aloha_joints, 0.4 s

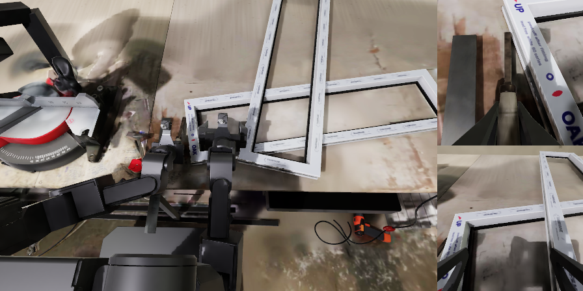R joints 0 13 -9 -115 -14 1 48, 441 -297 108, 93 -2 -37, -2 -100 1, 99. L joints 30 10 -73 84 10 69 -64, 409 -136 25, 70 -14 -70, -12 -99 9, 22. Camera 58 -295 752, 43 2 -90, 2 -100 -1
[0.521, 0.170, -1.270, 1.471, 0.169, 1.206, -1.125, 0.22, 0.005, 0.231, -0.156, -2.013, -0.251, 0.019, 0.838, 0.99]

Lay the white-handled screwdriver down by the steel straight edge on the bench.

[0.507, 0.169, -1.259, 1.467, 0.177, 1.206, -1.118, 0.19, 0.005, 0.231, -0.156, -2.013, -0.251, 0.019, 0.838, 0.99]
